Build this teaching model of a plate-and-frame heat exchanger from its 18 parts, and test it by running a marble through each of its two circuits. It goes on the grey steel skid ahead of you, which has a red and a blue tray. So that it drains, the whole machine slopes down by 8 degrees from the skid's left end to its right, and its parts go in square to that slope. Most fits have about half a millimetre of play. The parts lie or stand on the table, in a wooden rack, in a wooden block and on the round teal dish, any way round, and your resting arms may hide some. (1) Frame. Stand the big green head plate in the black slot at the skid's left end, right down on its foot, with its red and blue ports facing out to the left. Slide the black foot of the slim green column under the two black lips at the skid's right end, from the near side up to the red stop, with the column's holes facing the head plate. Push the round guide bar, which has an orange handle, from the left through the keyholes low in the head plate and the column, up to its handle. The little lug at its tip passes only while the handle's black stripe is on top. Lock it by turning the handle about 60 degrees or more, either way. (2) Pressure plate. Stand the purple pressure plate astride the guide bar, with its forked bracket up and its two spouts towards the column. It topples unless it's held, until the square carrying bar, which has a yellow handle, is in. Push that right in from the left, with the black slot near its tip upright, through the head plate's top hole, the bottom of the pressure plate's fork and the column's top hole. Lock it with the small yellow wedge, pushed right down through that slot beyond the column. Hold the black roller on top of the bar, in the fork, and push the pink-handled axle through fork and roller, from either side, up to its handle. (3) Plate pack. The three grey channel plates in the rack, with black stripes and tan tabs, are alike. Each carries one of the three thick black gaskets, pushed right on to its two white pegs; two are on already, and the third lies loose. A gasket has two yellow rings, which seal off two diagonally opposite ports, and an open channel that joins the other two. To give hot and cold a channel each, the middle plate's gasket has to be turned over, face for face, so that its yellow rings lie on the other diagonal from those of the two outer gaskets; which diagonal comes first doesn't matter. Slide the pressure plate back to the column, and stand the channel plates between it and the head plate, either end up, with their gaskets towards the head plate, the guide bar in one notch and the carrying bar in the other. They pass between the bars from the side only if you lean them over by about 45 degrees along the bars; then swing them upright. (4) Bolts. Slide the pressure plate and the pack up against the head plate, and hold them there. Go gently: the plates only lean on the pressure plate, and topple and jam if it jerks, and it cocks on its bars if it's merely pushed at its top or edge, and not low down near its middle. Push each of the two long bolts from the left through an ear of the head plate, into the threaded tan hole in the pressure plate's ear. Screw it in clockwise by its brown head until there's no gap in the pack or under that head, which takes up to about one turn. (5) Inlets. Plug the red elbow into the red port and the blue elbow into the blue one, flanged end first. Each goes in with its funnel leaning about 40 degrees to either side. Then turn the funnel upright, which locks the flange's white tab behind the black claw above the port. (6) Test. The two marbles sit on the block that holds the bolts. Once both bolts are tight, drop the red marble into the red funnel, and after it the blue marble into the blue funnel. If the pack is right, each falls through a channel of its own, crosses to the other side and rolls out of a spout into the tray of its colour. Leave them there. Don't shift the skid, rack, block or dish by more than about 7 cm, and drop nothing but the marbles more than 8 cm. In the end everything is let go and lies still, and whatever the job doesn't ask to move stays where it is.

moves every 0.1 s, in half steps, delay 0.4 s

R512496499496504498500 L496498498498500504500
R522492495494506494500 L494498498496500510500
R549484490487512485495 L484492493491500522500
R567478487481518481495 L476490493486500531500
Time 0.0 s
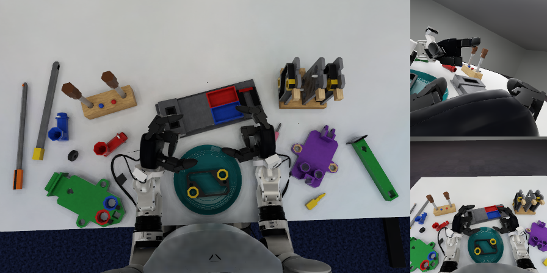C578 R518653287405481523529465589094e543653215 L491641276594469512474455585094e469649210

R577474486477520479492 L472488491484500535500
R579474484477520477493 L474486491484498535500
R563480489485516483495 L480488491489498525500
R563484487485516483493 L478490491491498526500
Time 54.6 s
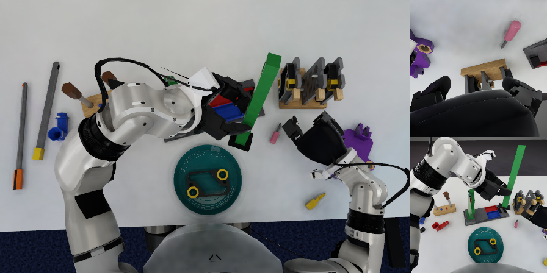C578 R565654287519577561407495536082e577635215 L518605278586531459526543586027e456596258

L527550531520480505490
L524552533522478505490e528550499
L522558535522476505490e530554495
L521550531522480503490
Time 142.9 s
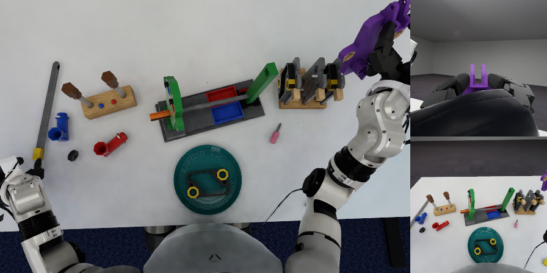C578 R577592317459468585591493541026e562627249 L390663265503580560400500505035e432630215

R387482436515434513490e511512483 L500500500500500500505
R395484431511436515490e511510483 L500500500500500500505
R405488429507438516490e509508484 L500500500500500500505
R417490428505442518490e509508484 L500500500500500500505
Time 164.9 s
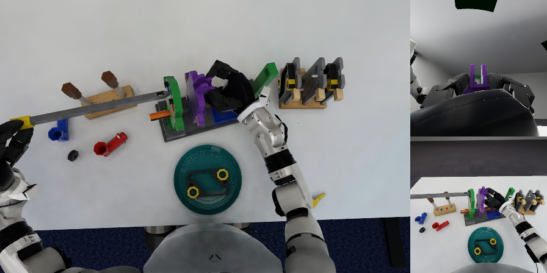C578 R503626304426434485479500598026e549639246 L418613278538510592514401505017e428624213

L512500505
L514500505
L514502505
L514502505
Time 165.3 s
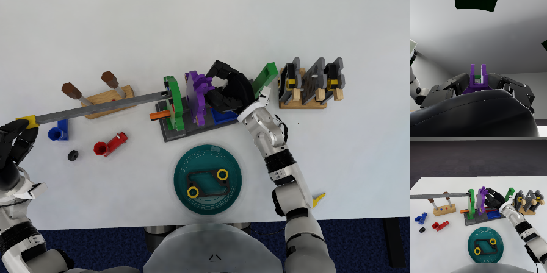C578 R503626304426434485479500598026e549639246 L420614278538510592514401505017e429625212

L514502505
L514502505
L512502503
L514502503
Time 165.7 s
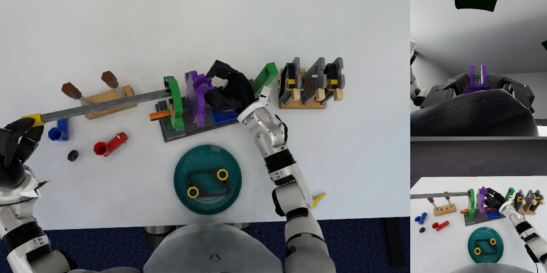C578 R503626304426434485479500598026e549639246 L422614279538509592514401504017e430627211

L516502505
L512502505
L508502502
L508502502
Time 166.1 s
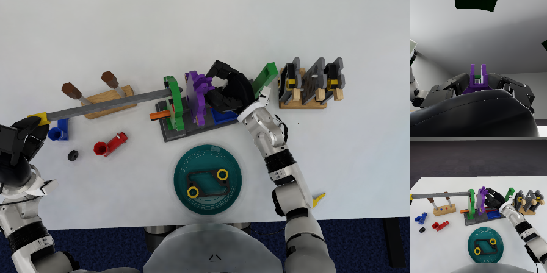C578 R503626304426434485479500598026e549639246 L424614280538510592514401505017e431628211

L506502502
L504502502
L504502500
hold
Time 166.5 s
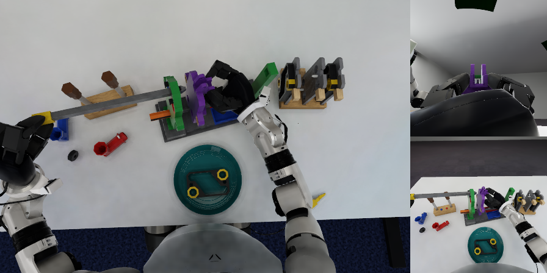C578 R503626304426434485479500598026e549639246 L426614280538510592514401504017e431629210

hold
hold
hold
L502502502
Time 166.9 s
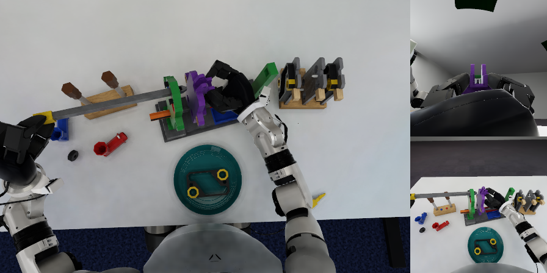C578 R503626304426434485479500598026e549639246 L426614280538510592514401504017e431629210

L506502502
L510502504
L514502505
L512502505
L510502502
L508502502500502500490
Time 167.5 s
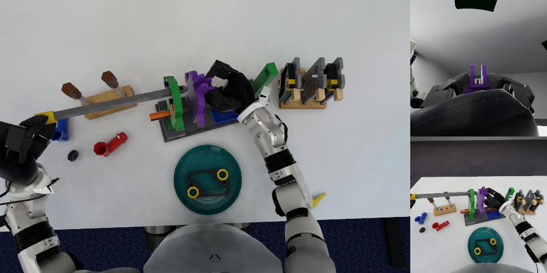C578 R503626304426434485479500598026e549639246 L427615280538509592514401504017e432629210

L510502502
L510502502
L514502505
L516502505
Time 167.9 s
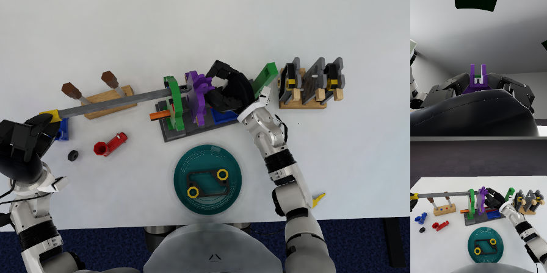C578 R503626304426434485479500598026e549639246 L429615281538510592514401504017e432630210

L514502505
L514502505
L516504505
L516504505
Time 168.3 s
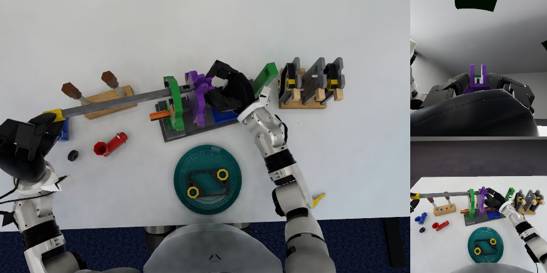C578 R503626304426434485479500598026e549639246 L431615282538509592514401504017e433631210

L518502505
L518502505
L516504503
L516504503
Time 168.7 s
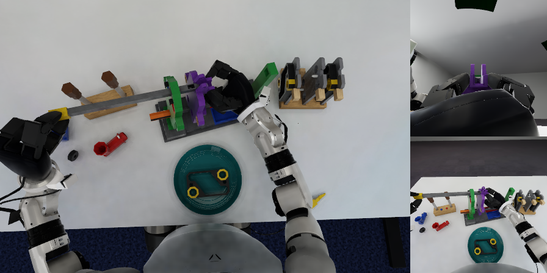C578 R503626304426434485479500598026e549639246 L433615283538509592514401504017e434632210

L518504505
L518504505
L518504505
L520504505
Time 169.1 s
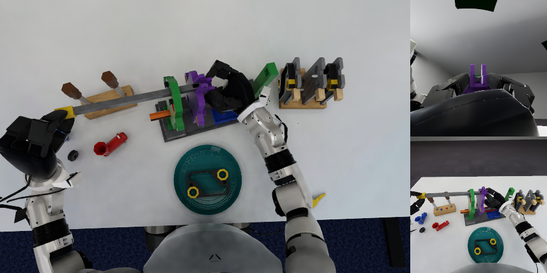C578 R503626304426434485479500598026e549639246 L435616283538509592514401504017e435633210

L518502505
L518502505
L520502505
L520502505
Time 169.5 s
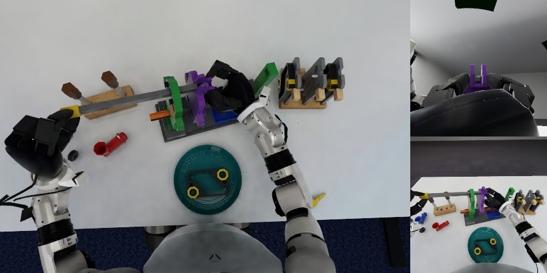C578 R503626304426434485479500598026e549639246 L438616284537509592514401504017e436634210

L520502505
L520502507
L518502505
L520502505
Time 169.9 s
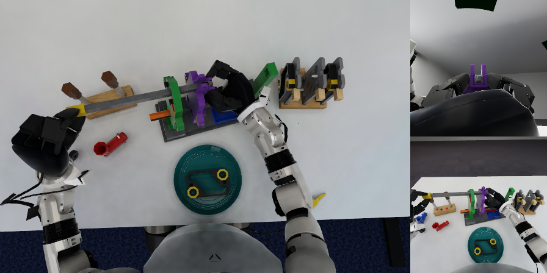C578 R503626304426434485479501598026e549639246 L440617284537510592514401505017e437635210

L520502505
L520504505
L520502505
L522502505
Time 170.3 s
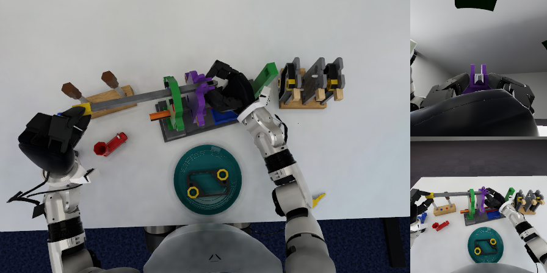C578 R503626304426434485479501598026e549639246 L442617285537510592514401505017e438636211

L520502505
L520502505
L520502505
L520502505
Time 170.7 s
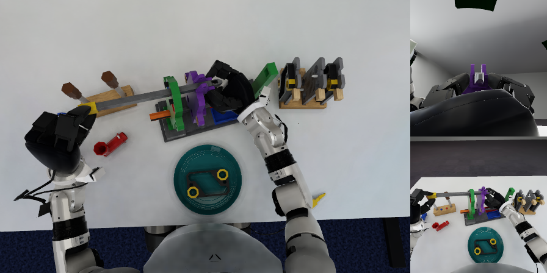C578 R503626304426434485479501598026e549639246 L445617286537510592514401505017e439637211

L520502505
L522502505
L522502505
L522502505
